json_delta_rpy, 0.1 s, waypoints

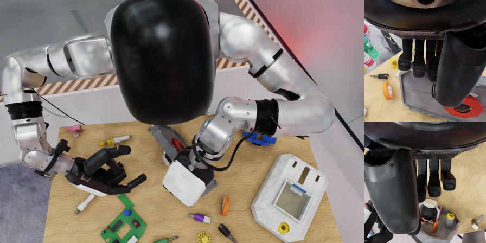R 149 -112 311, -27 96 12, 65 27 -71, 73, tips 9 63 197, -10 195 197, -14 78 131, -32 80 122, -51 87 115. L 179 28 302, -60 6 -80, -53 73 44, 5, tips -59 -111 197, -69 -153 184, -50 -79 119, -66 -79 108, -83 -84 96. Camera 295 -6 895, -39 5 -92, 13 99 0

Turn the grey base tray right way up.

{"right": {"position": {"x": 0.2, "y": 0.1, "z": -0.1}, "rotation": {"roll": 0.1, "pitch": 0.0, "yaw": 0.2}, "grip": 0.66, "thumb": {"thumb_x": 0.2, "thumb_y": -0.7, "thumb_z": -0.4}, "index": {"index_x": 0.0, "index_y": 0.3, "index_z": -0.1}, "ring": {"ring_x": 0.1, "ring_y": 0.0, "ring_z": -0.2}}, "left": {"position": {"x": 3.4, "y": -5.6, "z": 10.7}, "rotation": {"roll": -8.0, "pitch": -5.4, "yaw": -2.5}, "grip": 0.00, "thumb": {"thumb_x": 0.1, "thumb_y": 0.8, "thumb_z": 0.0}, "index": {"index_x": -0.1, "index_y": -0.4, "index_z": 0.1}, "little": {"little_x": 0.0, "little_y": 0.0, "little_z": -0.1}}}
